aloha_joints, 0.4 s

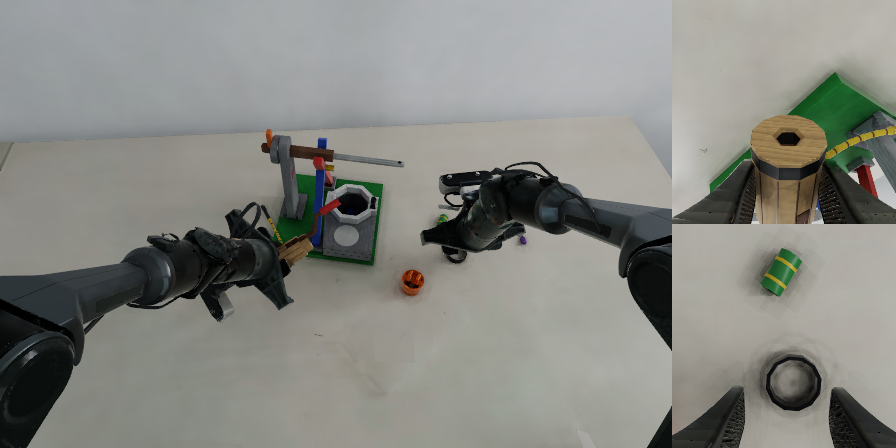R joints 15 114 -67 -6 34 15, 398 -213 45, 27 2 -96, 6 -100 0, 48. L joints -19 106 -51 -65 9 -79, 368 100 81, 48 -35 -81, 83 48 29, 35. Camera -2 27 714, 56 -3 -83, -5 -100 0
[-0.329, 1.850, -0.887, -1.132, 0.157, -1.373, 0.36, 0.262, 1.997, -1.163, -0.099, 0.586, 0.269, 0.48]

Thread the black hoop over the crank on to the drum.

[-0.329, 1.850, -0.887, -1.132, 0.157, -1.373, 0.24, 0.259, 1.998, -1.156, -0.111, 0.578, 0.287, 0.49]
